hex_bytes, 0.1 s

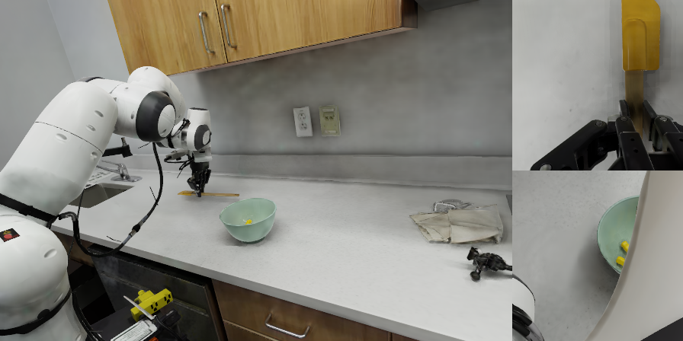R -307 431 1117, -24 96 10, 42 1 91, 17. Camera 467, -6 32 95, 99 17 0

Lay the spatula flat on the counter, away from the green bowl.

7F8800824800800800FF1
